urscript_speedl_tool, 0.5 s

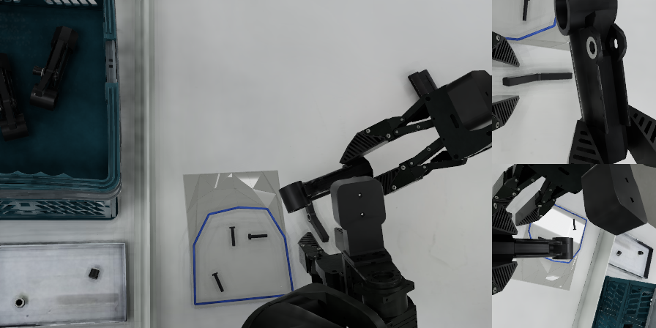R 312 702 210, -56 79 -24, -39 0 92, 30. L 309 812 143, 9 87 48, 97 -20 17, 32. Camera 846, 23 93 28, 97 -24 0

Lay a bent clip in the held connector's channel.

speedl(in_tool([0.000, 0.000, 0.000, 0.00, 0.00, 0.00]), a=5) # right
rq_move(255) # right
speedl(in_tool([-0.001, 0.000, 0.000, 0.00, 0.00, -0.01]), a=5) # left
rq_move(255) # left
